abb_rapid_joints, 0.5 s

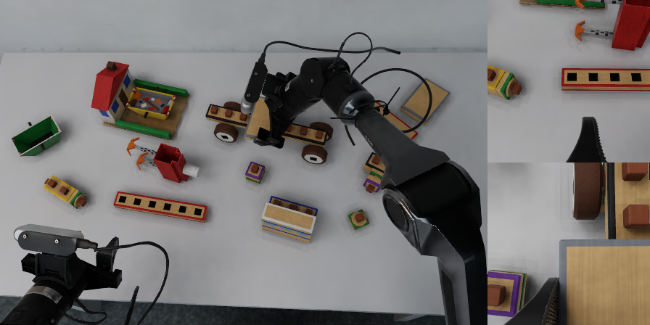R joints 26 131 -110 23 56 -58, 449 -1 77, 16 43 -89, 96 -27 4, 95. L joints -3 21 -20 -6 43 9, 171 274 172, 75 -11 -65, -17 -99 -2, 56. Camera 1 -6 849, 41 6 -91, 1 -100 -6
T_ROB_R: MoveAbsJ [26.1,130.6,-109.9,23.1,55.5,-58.4], vmax, fine, tool0;
T_ROB_R: g_MoveTo 95.0;
T_ROB_L: MoveAbsJ [-2.8,21.4,-19.6,-6.4,42.6,8.8], vmax, fine, tool0;
T_ROB_L: g_MoveTo 56.1;

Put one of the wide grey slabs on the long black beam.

T_ROB_R: MoveAbsJ [26.2,131.1,-109.3,23.0,55.1,-58.5], vmax, fine, tool0;
T_ROB_R: g_MoveTo 53.8;
T_ROB_L: g_MoveTo 56.7;
